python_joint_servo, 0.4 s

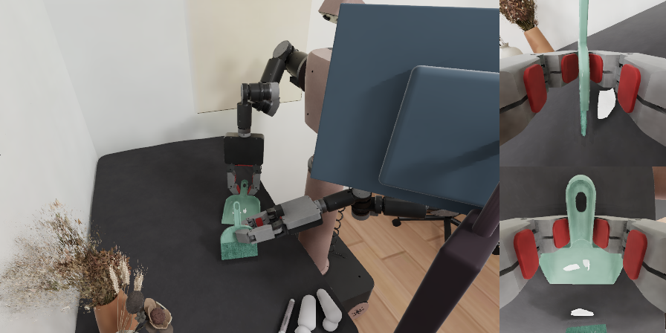R joints -47 123 -156 69 28 -109 13, 350 -41 30, 4 7 -100, -90 43 0, 23. L joints -43 -95 136 -113 111 30 -63, 461 206 93, 95 -15 -26, -24 -90 -36, 11. Camera 639 814 784, -28 -78 -56, -94 34 0
right.servo_j([-0.822, 2.154, -2.717, 1.212, 0.487, -1.898, 0.225])
right.gripper.move(0.023)
left.servo_j([-0.747, -1.664, 2.372, -1.973, 1.942, 0.520, -1.095])
left.gripper.move(0.011)

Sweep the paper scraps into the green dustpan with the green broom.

right.servo_j([-0.822, 2.154, -2.720, 1.207, 0.484, -1.894, 0.229])
left.servo_j([-0.753, -1.654, 2.362, -1.965, 1.942, 0.514, -1.102])
